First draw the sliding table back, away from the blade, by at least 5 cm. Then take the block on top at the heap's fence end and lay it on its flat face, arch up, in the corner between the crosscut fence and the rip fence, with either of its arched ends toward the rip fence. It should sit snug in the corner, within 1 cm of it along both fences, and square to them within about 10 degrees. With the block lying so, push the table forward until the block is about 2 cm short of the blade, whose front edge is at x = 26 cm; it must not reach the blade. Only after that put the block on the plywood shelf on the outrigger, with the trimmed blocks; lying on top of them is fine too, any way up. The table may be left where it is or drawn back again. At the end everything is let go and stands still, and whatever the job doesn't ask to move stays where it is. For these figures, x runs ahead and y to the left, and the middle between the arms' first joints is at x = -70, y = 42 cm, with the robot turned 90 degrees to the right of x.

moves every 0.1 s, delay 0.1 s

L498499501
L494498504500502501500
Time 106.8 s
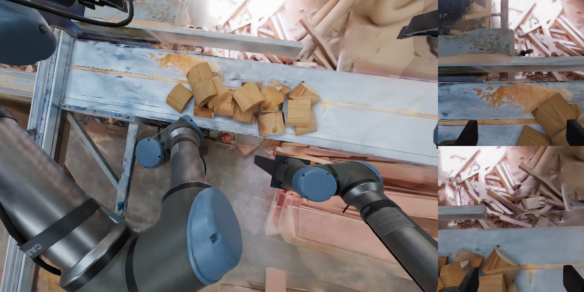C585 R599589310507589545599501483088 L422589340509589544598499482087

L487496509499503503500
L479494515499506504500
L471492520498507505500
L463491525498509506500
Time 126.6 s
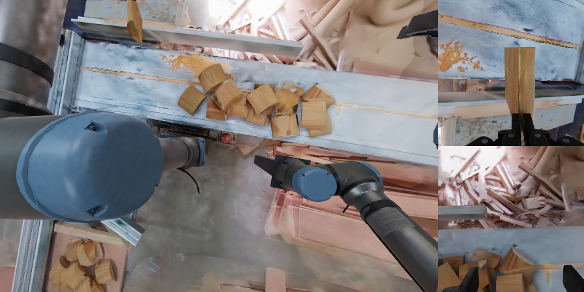C585 R599589310507589545599501483088 L415614375451587508413451501007

L438530545503504507493
L432531540503504508493
L428531535503504509493
L424530528502504509493
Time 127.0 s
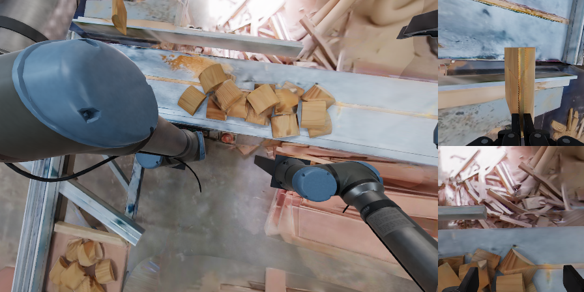C585 R599589310507589545599501483088 L392624391444582515418443503007

L423530521501504510493
L422529513501503511493
L424529506500502511493
L426527500500501511493
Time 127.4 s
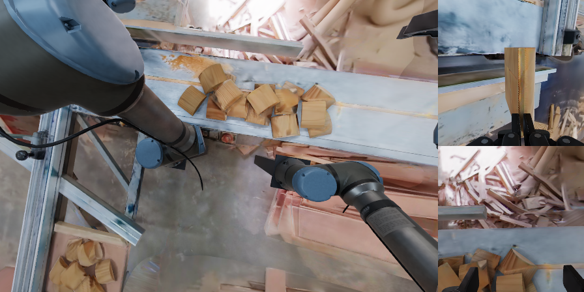C585 R599589310507589545599501483088 L365635398435573520426433505007

L430526494499501511493
L435524488498500511493
L441522484497500510493
L448519482497499509493
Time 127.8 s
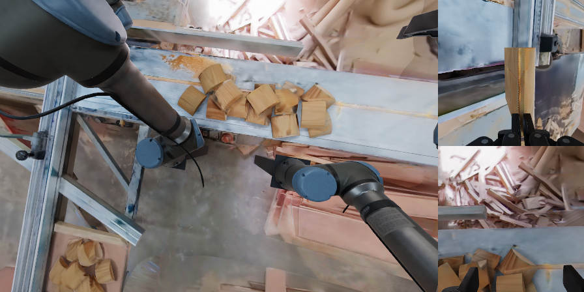C585 R599589310507589545599501483088 L340643396426564520436423507007

L455516481498500509493
L462514482498499508493
L470511483498499506493
L478509487498499504493
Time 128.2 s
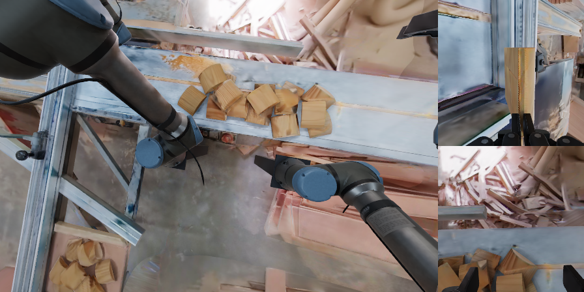C585 R599589310507589545599501483088 L324648390419556518445417508007

L487505491
L494503496
L499501498
hold
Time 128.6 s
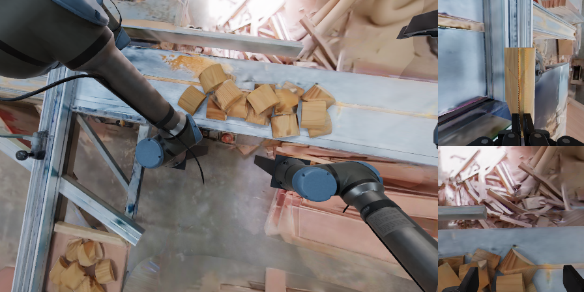C585 R599589310507589545599501483088 L320650387417554516447416509007

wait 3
L499505502
L499509504
L499513507500500501493
L499512507
L499512507
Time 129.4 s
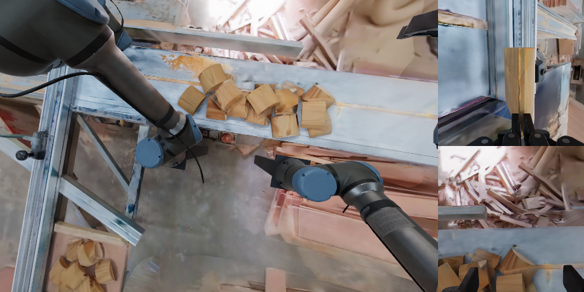C585 R599589310507589545599501483088 L319653388417554516447416509007

L499512506500500501493
L500512507
L500513507
L500512507500500501493
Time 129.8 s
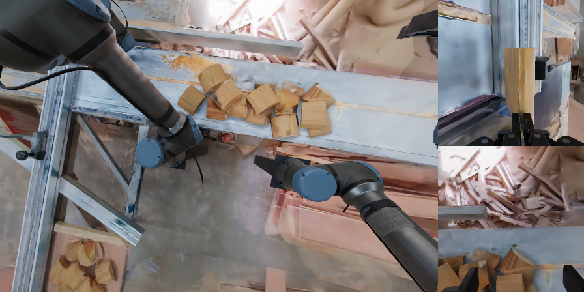C585 R599589310507589545599501483088 L319658390417553517448415509006

L499513507
L499512507500500502493
L499513507
L500512507
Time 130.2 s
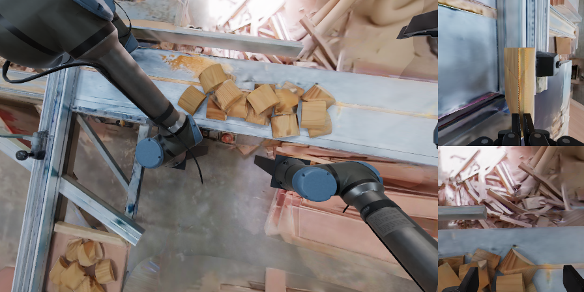C585 R599589310507589545599501483088 L319662393416551517449414509006

L499512506
L499511505
L498510504
L498509503
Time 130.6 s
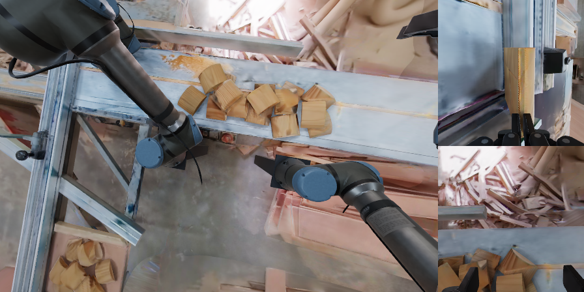C585 R599589310507589545599501483088 L318666394416551517450414509006

L498508503
L493506502500499500522
L487504503499499500522
L483503503499498500522
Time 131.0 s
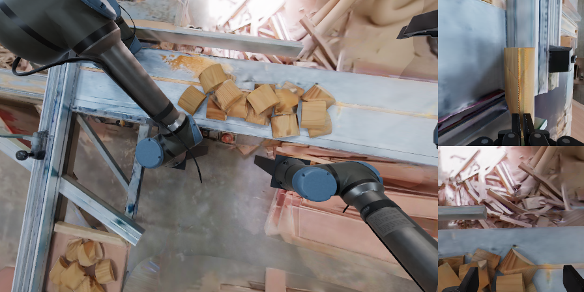C585 R599589310507589545599501483088 L317669395416551516450414509011

L486503502499499499513
L493505501499499497517
L498506500499500496515
L501508501499500495521
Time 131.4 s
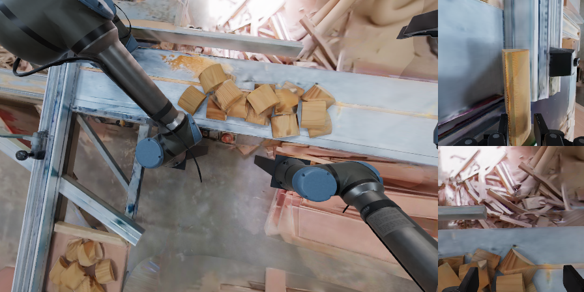C585 R599589310507589545599501483088 L313670396416553514448415509035

L502510500499500494510
L505513499499500493506
L506514499499500493500
L504509499500500495500
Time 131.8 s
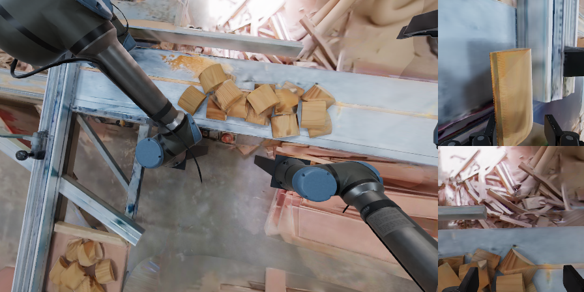C585 R599589310507589545599501483088 L314674396421559514442420511050

L503510499499500495500
L504511499499500494500
L504511499499500495500
L503509499499500495500
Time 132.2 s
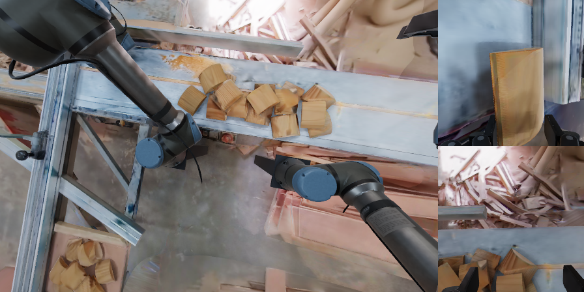C585 R599589310507589545599501483088 L316678396425565513436424511050

L503510499499500495500
L504512499499500494500
L504509500500499495500
L506504499
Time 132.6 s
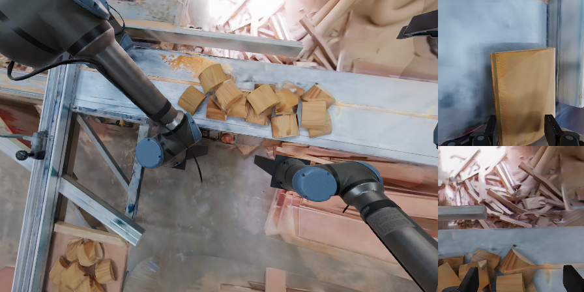C585 R599589310507589545599501483088 L317682395429570513431428512050

L508501499
L510498499
L510498498
L504490494499500498500
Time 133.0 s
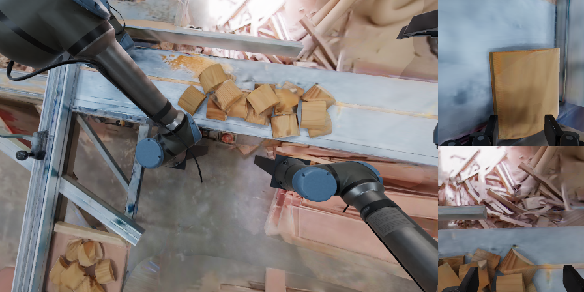C585 R599589310507589545599501483088 L320683395431571512430430512050

L498481491499500495500
L489475484498500488484
L484475478497500483484
L480475475496500481474
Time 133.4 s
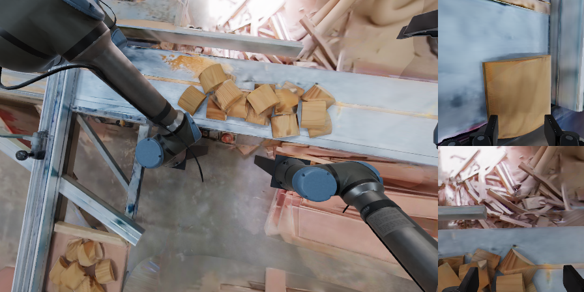C585 R599589310507589545599501483088 L318677391437577511424437513043

L481475478497500481488
L485480483498500485485
L489485487499500489494
L494492494499500495495
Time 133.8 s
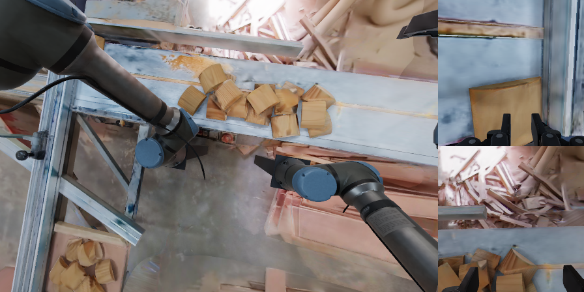C585 R599589310507589545599501483088 L312669383456589508412455515022

L497496498
hold
hold
hold
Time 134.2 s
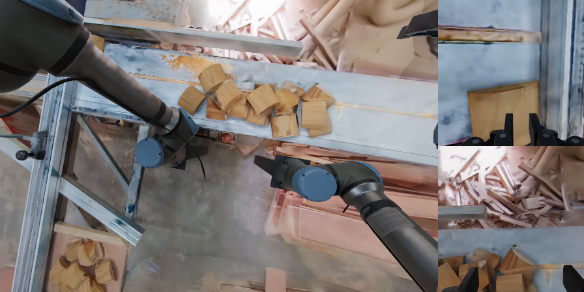C585 R599589310507589545599501483088 L311668382459591507410458515019

L498503497500500498500
L496507494499500496500
L494510492499500494505
L493510492499500494505
L493510491499500493507
L493510491499500494500
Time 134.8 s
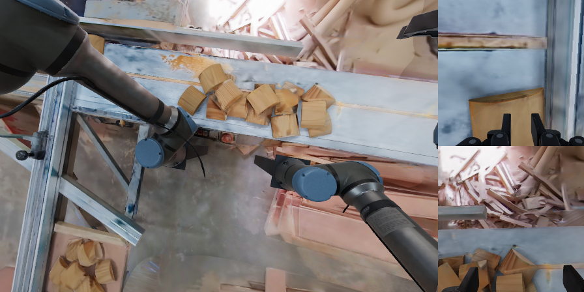C585 R599589310507589545599501483088 L309671379465593506408464515024

L493510492499500494505
L494510492499500494500
L493510492498500493505
L494510491498500493500
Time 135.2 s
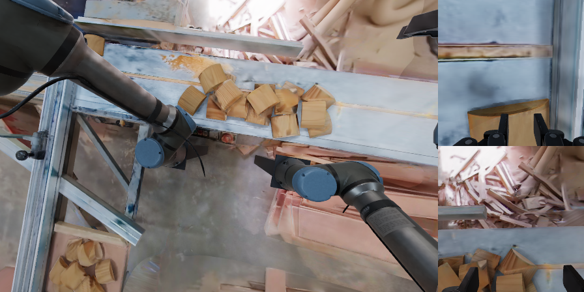C585 R599589310507589545599501483088 L307674376472596505405472516029

L493510492499500494500
L494511492499500494500
L494512494499500495500
L495513494499500495500
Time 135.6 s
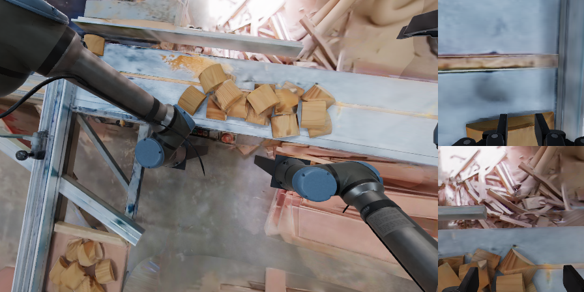C585 R599589310507589545599501483088 L305678374480598503404479516031

L497514497
L499514499
L500514502500500500505
L501514503
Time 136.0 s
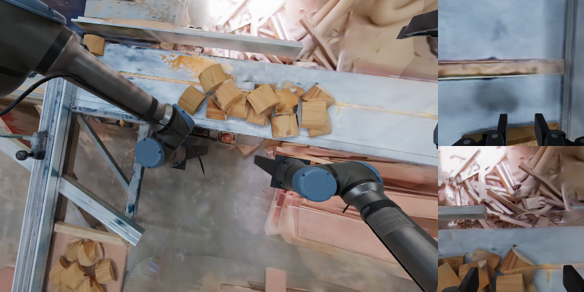C585 R599589310507589545599501483088 L304682373483598503403483516031

L502511507
L502507511
L502503514
L502502514
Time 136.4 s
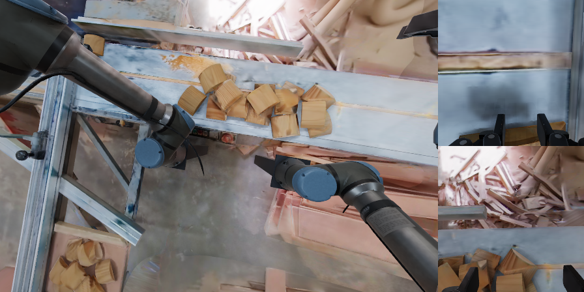C585 R599589310507589545599501483088 L304685375483598503403483516035

L502501513
L502500513
L502500510
L502501508
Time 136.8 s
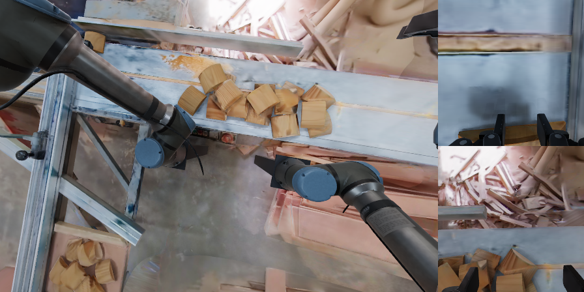C585 R599589310507589545599501483088 L305685380483598503403483516035

L501501504
L500501502
L499489499
L498477498
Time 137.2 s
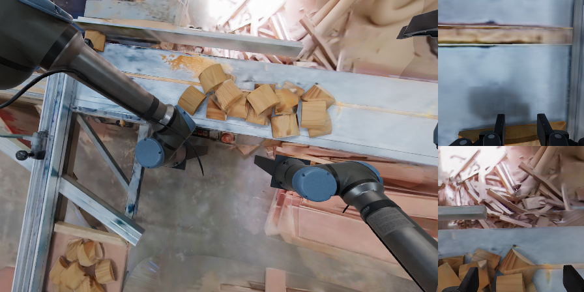C585 R599589310507589545599501483088 L305685382483598503403483516035

L493466503501501505486
L488464509502500511486
L487471514503500516471
L488478515503500517484
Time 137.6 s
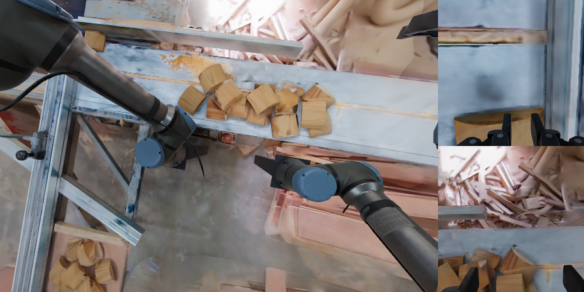C585 R599589310507589545599501483088 L302675383475597504405475516022

L492487511503500514478
L493490509502500511492
L498496503501500505493
L499498502
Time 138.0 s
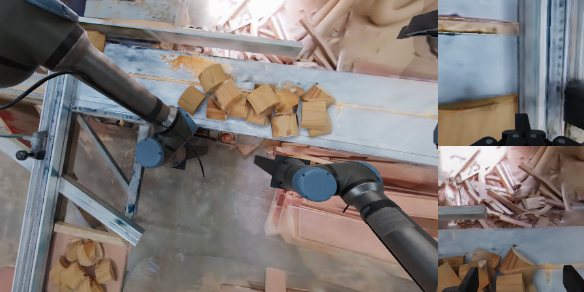C585 R599589310507589545599501483088 L299670387459591507410459515000

hold
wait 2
L498504501
L497508503500500501500
L495511504500500502500
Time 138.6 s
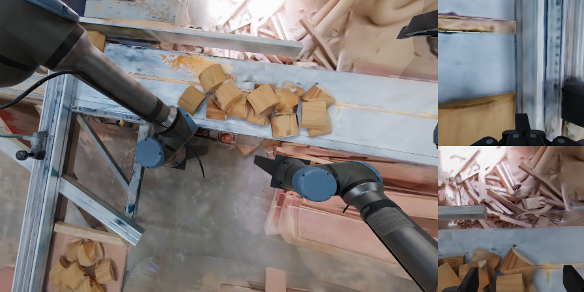C585 R599589310507589545599501483088 L299670388459591507411458516000

L495511504
L496510505501500502500
L496511505
L496511505500500502514
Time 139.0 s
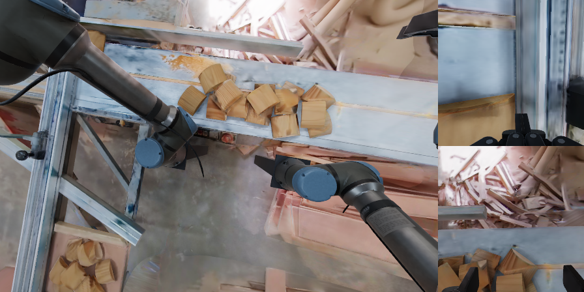C585 R599589310507589545599501483088 L297674389457590508412456515000

L496512504500500502500
L495510505
L496510505501500502492
L496508503500500501489
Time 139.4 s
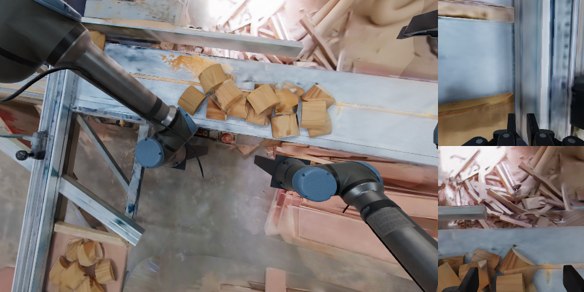C585 R599589310507589545599501483088 L296678391455589508413454515014

L496503502500500501489
L496500501
L496501500
L495501501
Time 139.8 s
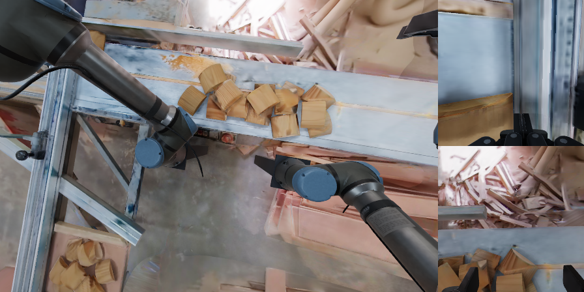C585 R599589310507589545599501483088 L295679391454588508413453515003

L495501501
L495500501
L493500500
L491499501
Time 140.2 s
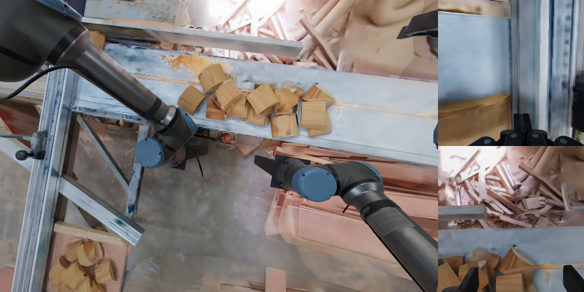C585 R599589310507589545599501483088 L293679392454588508413453515003

L489499501
L488499501
L488499501
L491500501
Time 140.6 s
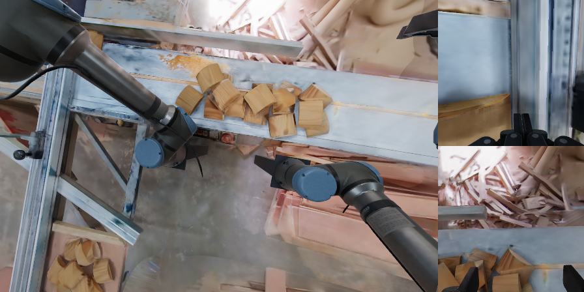C585 R599589310507589545599501483088 L290679392454588508413453515003

L492500501
L493500501
L494500501
L494501501
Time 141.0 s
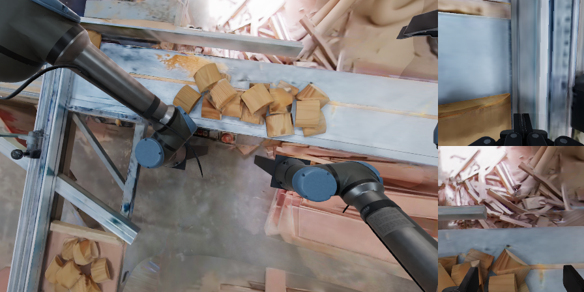C585 R599589310507589545599501483088 L287679393454588508413453515003

L495501501
L494501501
L494500500
L496500499
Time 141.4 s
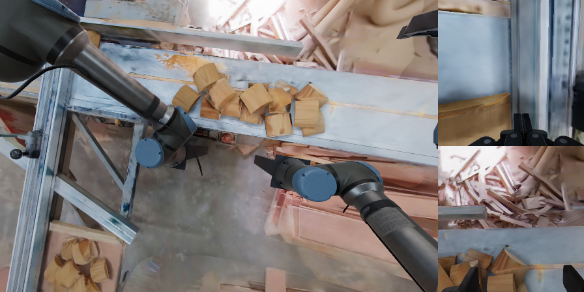C585 R599589310507589545599501483088 L286679393454588508413453515003

L498500499
L502496502
L505491504
L506489505
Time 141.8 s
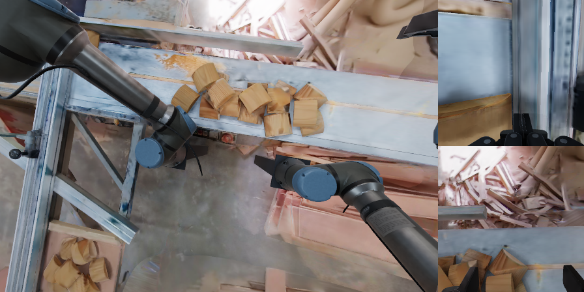C585 R599589310507589545599501483088 L286679393454588508413453515003

L505488505
L503493503
L501495502
L500498500
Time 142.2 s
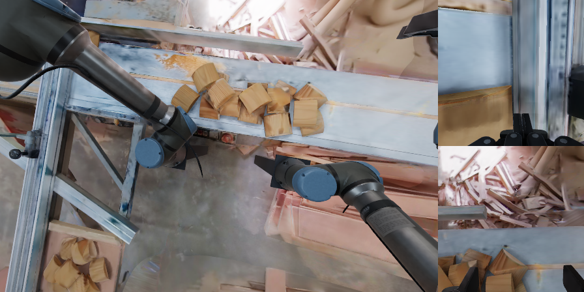C585 R599589310507589545599501483088 L287676394454588508413453515003

hold
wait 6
L500503505501500505497
L499506509501500510497
L500510512502500513497
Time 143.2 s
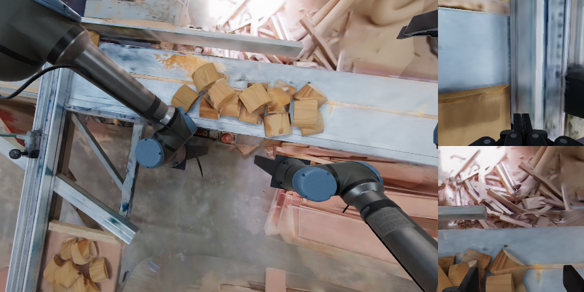C585 R599589310507589545599501483088 L287676395451587509415450515002

L500512511502500513500
L500513511502500512500
L500513511502500512500
L500512508501500509499
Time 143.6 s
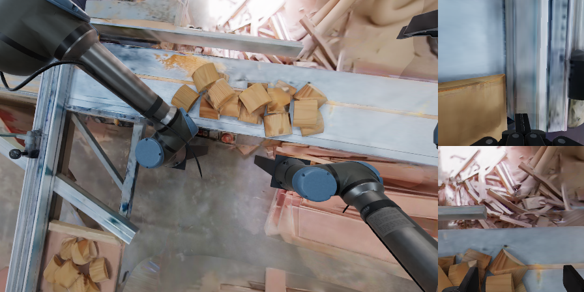C585 R599589310507589545599501483088 L287679400437577511424436513000

L500512506501500506499
L500512503
L500512503
L502507499
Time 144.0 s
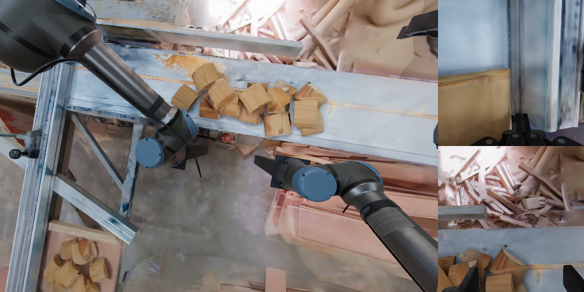C585 R599589310507589545599501483088 L287682402432572512429431512000

L503504497
L504503494
L504503494
L504503494
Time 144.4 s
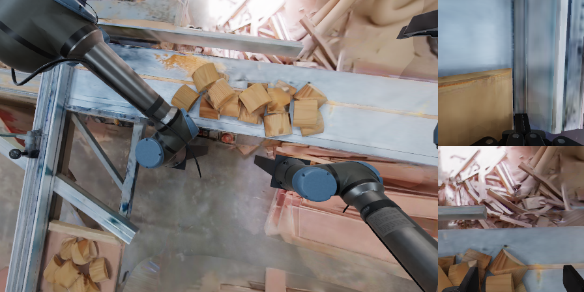C585 R599589310507589545599501483088 L287683401432572512429430512000

L504503493
L504504493
L504504493
L504504493
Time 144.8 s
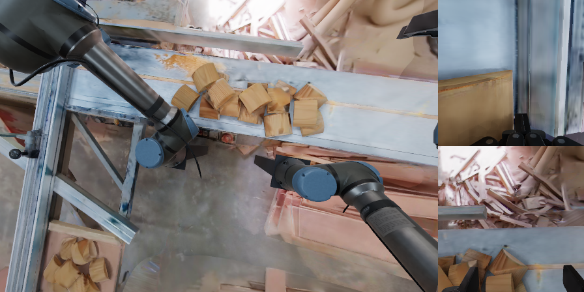C585 R599589310507589545599501483088 L289683399431572512429430512000

L504504493
L504504493
L504504493
L505504493
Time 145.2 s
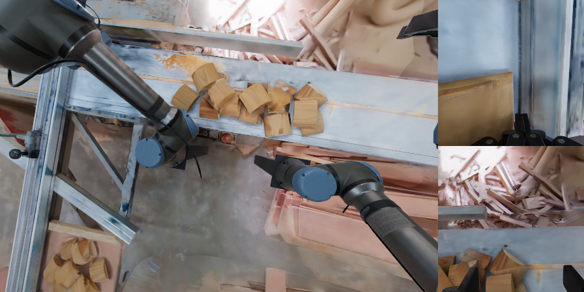C585 R599589310507589545599501483088 L290683397431572512429430512000

L505504493
L504504493
L504504493
L504504493
